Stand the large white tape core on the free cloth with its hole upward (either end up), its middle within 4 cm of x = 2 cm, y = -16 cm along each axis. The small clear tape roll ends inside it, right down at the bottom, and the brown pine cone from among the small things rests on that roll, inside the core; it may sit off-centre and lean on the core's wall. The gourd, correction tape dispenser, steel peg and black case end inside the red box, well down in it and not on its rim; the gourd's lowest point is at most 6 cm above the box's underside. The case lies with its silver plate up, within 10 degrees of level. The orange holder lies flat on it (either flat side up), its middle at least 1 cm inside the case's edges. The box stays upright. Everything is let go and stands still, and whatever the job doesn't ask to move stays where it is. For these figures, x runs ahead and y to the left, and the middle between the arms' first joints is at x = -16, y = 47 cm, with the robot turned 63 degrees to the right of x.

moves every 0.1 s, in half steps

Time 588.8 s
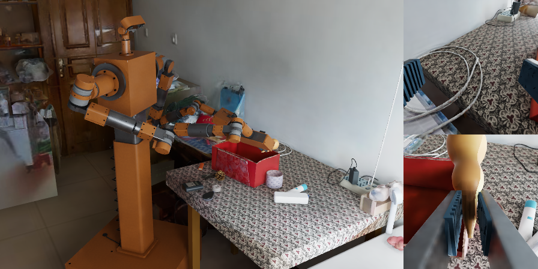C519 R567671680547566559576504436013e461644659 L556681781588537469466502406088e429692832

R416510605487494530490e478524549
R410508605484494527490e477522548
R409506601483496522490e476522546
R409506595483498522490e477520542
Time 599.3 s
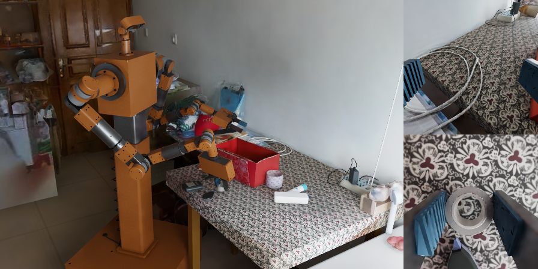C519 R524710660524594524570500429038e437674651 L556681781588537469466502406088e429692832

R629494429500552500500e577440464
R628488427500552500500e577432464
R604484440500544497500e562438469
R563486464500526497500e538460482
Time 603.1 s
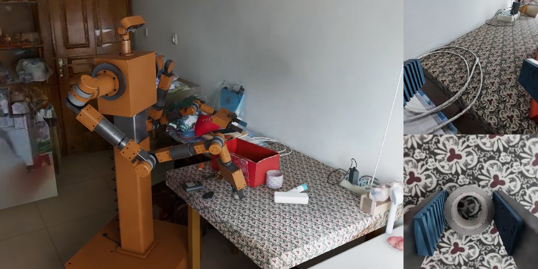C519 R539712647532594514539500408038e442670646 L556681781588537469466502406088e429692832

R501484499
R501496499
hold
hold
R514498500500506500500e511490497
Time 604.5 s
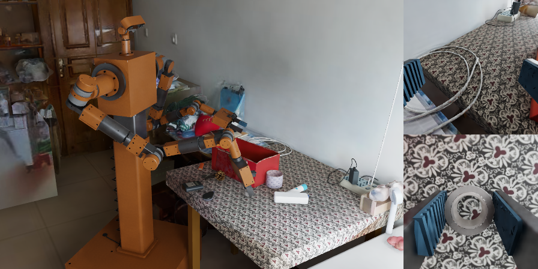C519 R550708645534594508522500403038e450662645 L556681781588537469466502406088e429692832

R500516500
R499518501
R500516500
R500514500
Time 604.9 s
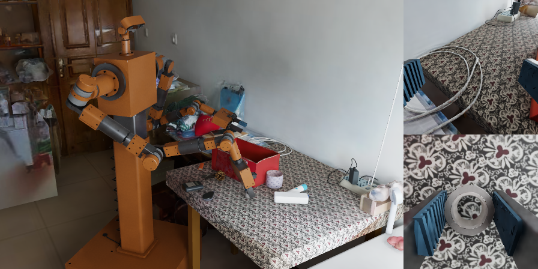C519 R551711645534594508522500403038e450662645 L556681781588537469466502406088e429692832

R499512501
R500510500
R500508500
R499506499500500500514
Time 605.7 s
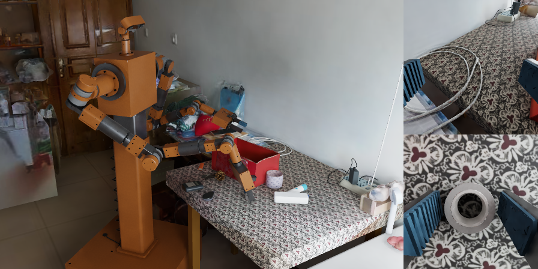C519 R550714645534594508523500403051e450663645 L556681781588537469466502406088e429692832

hold
R499492499
R499484499
R500480500501500499511
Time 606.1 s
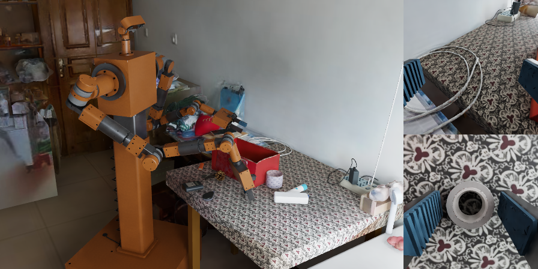C519 R550712645533594508523500403054e450662645 L556681781588537469466502406088e429692832

R501476501500500500511
R500486500500500500505
R503496500
hold
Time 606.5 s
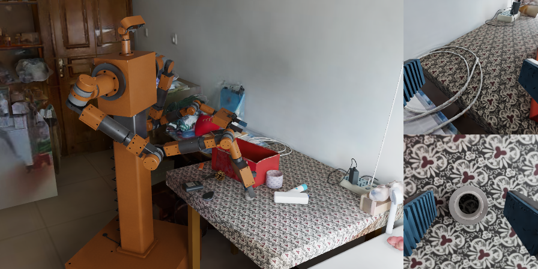C519 R550709645534594508523500403062e450662645 L556681781588537469466502406088e429692832

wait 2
R497494503499502499500e494504503
R493482513497506494500e486516508
R487464527497512489500e474526514
R477452545496514484500e464536521
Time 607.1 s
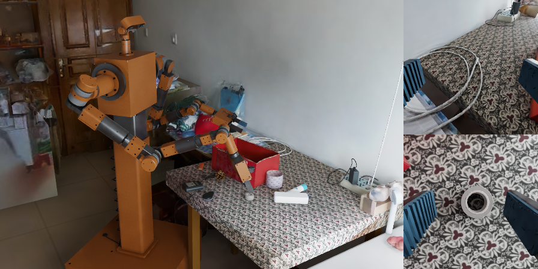C519 R549703649540592503516497401062e447666647 L556681781588537469466502406088e429692832

R467442563497514480500e457540525
R454436579502512479500e453542527
R446438587504508479500e452538525
R446444584507506479500e456534524
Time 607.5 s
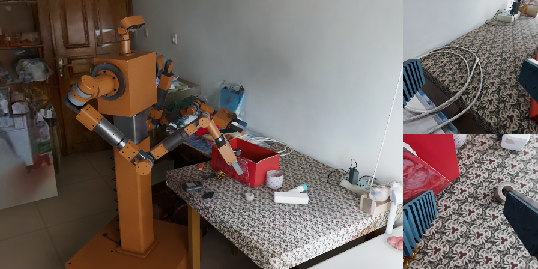C519 R539689666555584501506497400062e438673652 L556681781588537469466502406088e429692832

R451456568507504484500e465526518
R469474542506502492500e480514511
R489490517e493506504
R497500503
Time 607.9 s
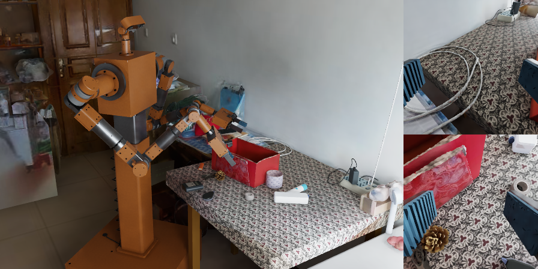C519 R533684674559580503505500400062e432677655 L556681781588537469466502406088e429692832

hold
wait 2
R480534534499500501500e472516520
R437590599e415542556
R426596615e402544563
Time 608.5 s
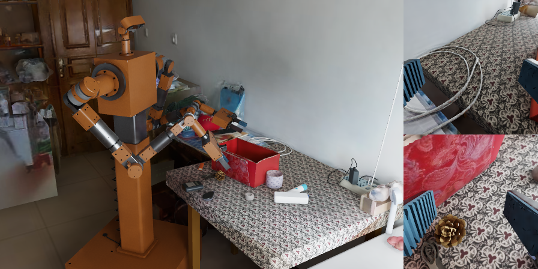C519 R525696686559581502505499400062e424681660 L556681781588537469466502406088e429692832

R459546560e449520531
R490508513
hold
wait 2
R499506496500500503500
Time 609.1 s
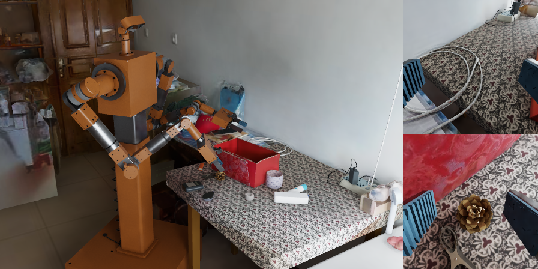C519 R522700691558581503505500400062e419684664 L556681781588537469466502406088e429692832

R499512493500500506500
R499520496
R499526499
R499526499
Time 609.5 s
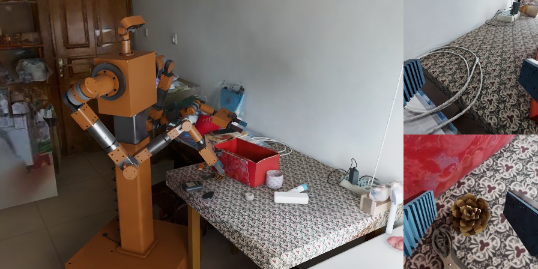C519 R522702690557582503505500400062e418684663 L556681781588537469466502406088e429692832

R499522499
R500520500
R500518500
R500516500
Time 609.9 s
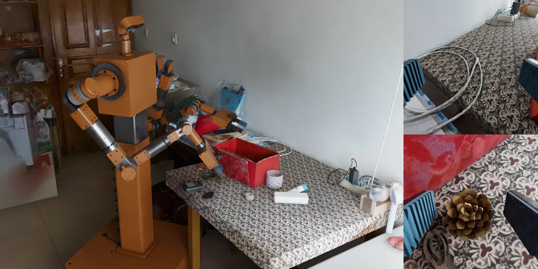C519 R522707690557582503505500400062e417685663 L556681781588537469466502406088e429692832

R500514500
R497514500
R499512501
R500510500
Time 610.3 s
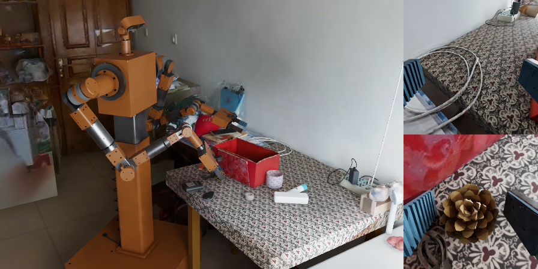C519 R522710690557582503505500400062e415685662 L556681781588537469466502406088e429692832

R500510500
R500506500
R499502499499500501472
R500500500500500500472
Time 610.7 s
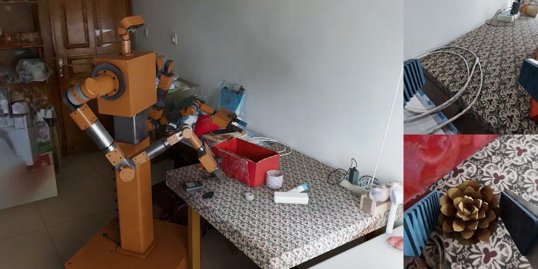C519 R522711690557582503505500400048e415686662 L556681781588537469466502406088e429692832

R501498501500500500482
R500500500500500500491
R500500500500500500491
R499500499500500500491
R500488500
R500476500
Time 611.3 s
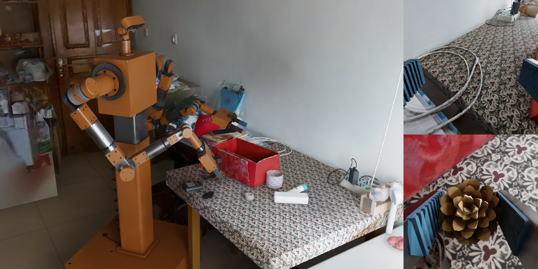C519 R521711690556583503505500400044e415685662 L556681781588537469466502406088e429692832

R501472501
R503484500
hold
hold
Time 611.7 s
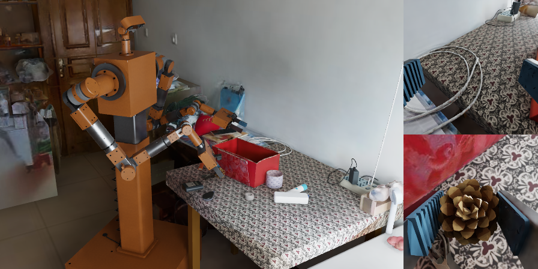C519 R521708690556583503505500400044e418684661 L556681781588537469466502406088e429692832

hold
R537496449499504501490e530490482
R614474337494516503490e592462440
R657440264496522501490e629434412
R622430310500518497490e602438427
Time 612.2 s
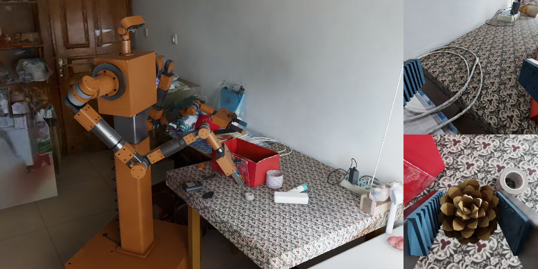C519 R545700656555583495494498400044e433677651 L556681781588537469466502406088e429692832

R550462420501508496490e541470468
R509492489
hold
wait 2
R509510489501504501490e503498500
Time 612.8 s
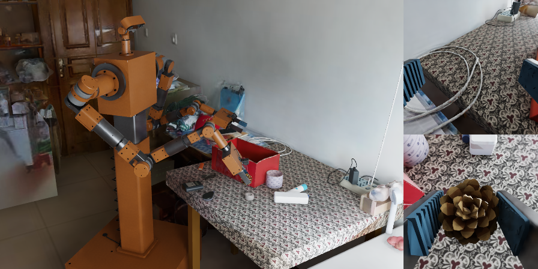C519 R549697650556582494492499400044e438673647 L556681781588537469466502406088e429692832

R521526468503508500490e507494501
R521528465503508500490e504496501
R507514484e503498500
hold
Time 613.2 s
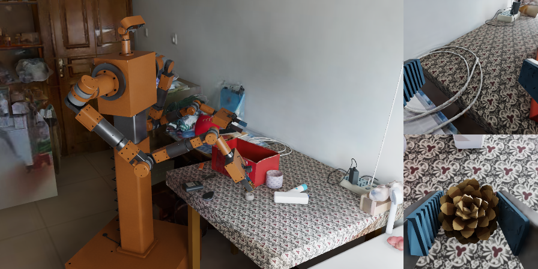C519 R551702644555583493487500401044e439673648 L556681781588537469466502406088e429692832

hold
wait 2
R501512501
R501524501
R501526501
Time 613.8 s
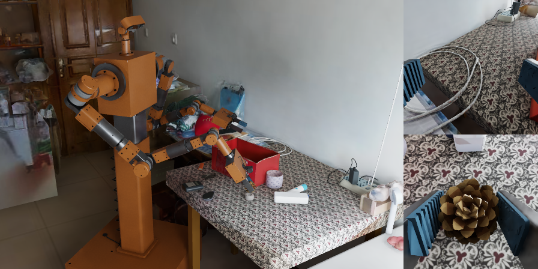C519 R552703645556582493487500401044e439673648 L556681781588537469466502406088e429692832

R500518500
R499510499
R500510500
R499506501500500500516
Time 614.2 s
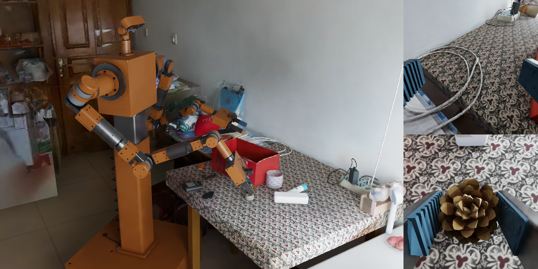C519 R552706645556583493488500401046e438673648 L556681781588537469466502406088e429692832

R500502500500500500516
R500500500500500500510
hold
hold
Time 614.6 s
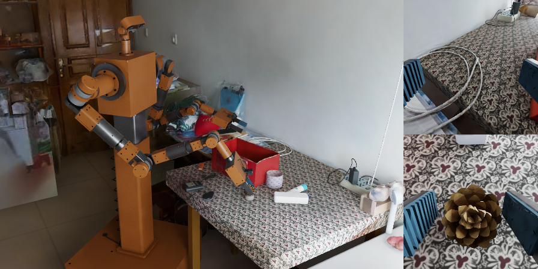C519 R552706645556583493488500401059e438674648 L556681781588537469466502406088e429692832

hold
R500490500
R500476500
R500472500
R501482499
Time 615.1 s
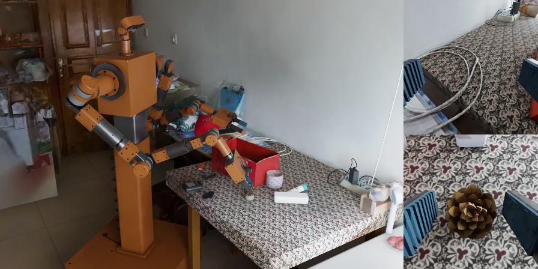C519 R552703645555583493488500401059e439673648 L556681781588537469466502406088e429692832

R501482499
R500476500
R501472501
R501474501
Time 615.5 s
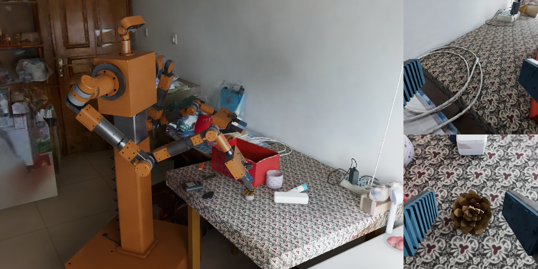C519 R551698645555583493488500401059e440672648 L556681781588537469466502406088e429692832

R500486500
hold
hold
hold
R507498496503504500500e504496501
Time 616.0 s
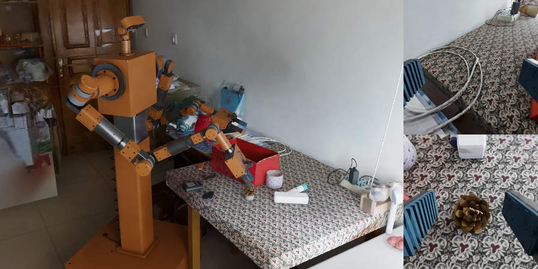C519 R552697645556583493487500401059e442670648 L556681781588537469466502406088e429692832

R523494483508512500500e518482507
R541492473517522500500e535466513
R553490476524528502500e548450520
R557490492530530504500e556436526
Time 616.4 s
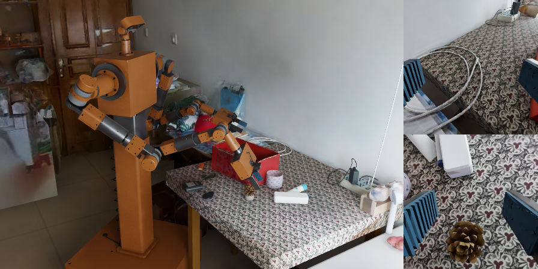C519 R561696640553584495469514406059e449662651 L556681781588537469466502406088e429692832

R558492519534528506500e558428527
R555492547535524507500e555422527
R548490574534516509500e549422530
R542486594531510509500e541426527
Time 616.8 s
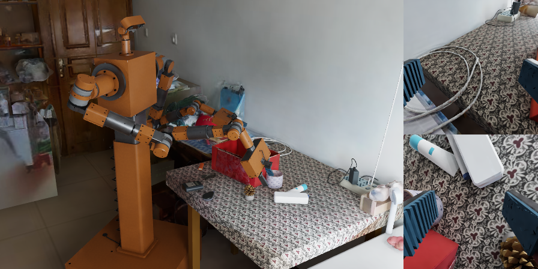C519 R572695651548587509453534418059e460647657 L556681781588537469466502406088e429692832

R530484599527506507500e531438523
R519482585520502503500e520456520
R511488554513500502500e510474513
R504494521e506488503
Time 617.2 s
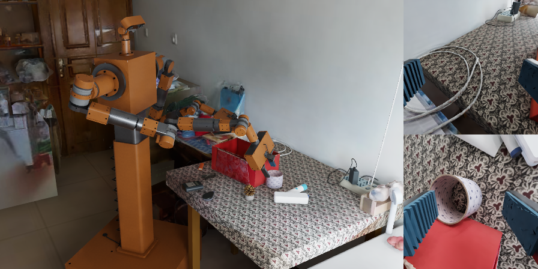C519 R575692666546587519451543424059e464638661 L556681781588537469466502406088e429692832

R501498504
hold
hold
hold
R499510507501506504485
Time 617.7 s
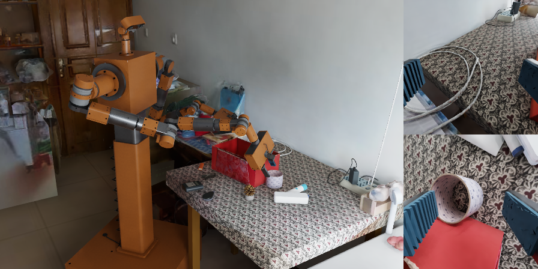C519 R575693666545587519450543425055e464638661 L556681781588537469466502406088e429692832

R496520513506512509485
R497512508506508506494
R499512507504508504485
R497518511506512509485
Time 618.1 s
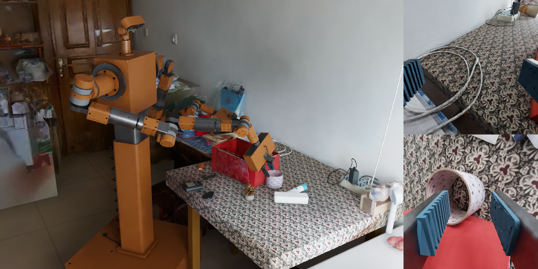C519 R575696669542589519442543431033e465636660 L556681781588537469466502406088e429692832

R499512510504508507493
R503510506
R506516506
R504516504
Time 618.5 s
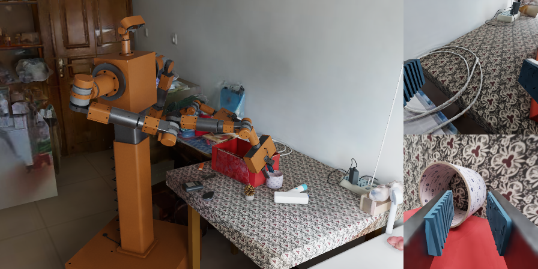C519 R575699670541589519439542433029e466634657 L556681781588537469466502406088e429692832

R504514504
R504514504
R503512503
R503510503
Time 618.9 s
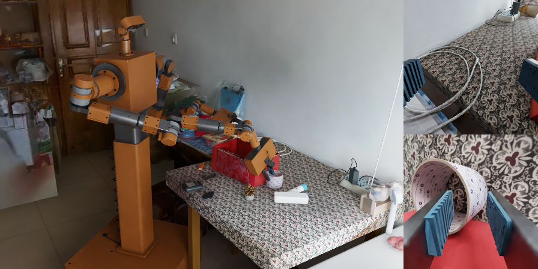C519 R576702671541589519439542433029e467633655 L556681781588537469466502406088e429692832

R503506503
R501506501
R503508503
R501504501
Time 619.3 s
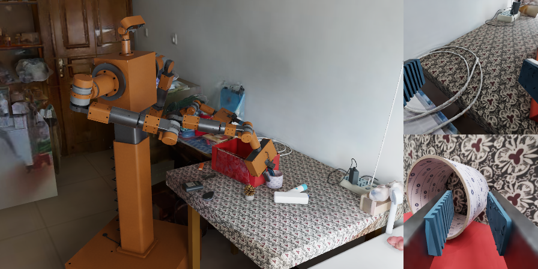C519 R577704672541589519439542433029e468632653 L556681781588537469466502406088e429692832

R500500500500498500485
R500500500499500499485
R500498497499500499494
hold
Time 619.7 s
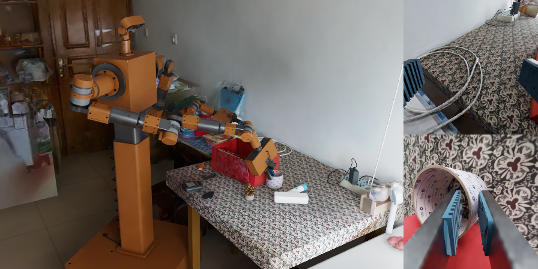C519 R578702670542589519440543433014e468632654 L556681781588537469466502406088e429692832

hold
hold
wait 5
R500502500500500500494
R500500500500500500494
